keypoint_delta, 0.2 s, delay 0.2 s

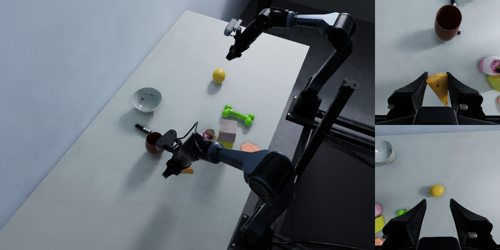R 183 889 1021, -43 88 21, 45 1 89, 54. L -38 964 536, -26 93 24, 68 0 73, 43. Camera 1064, 0 81 59, 100 0 0

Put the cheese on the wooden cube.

R500500500498500496502500504 L580434552524499498515500530
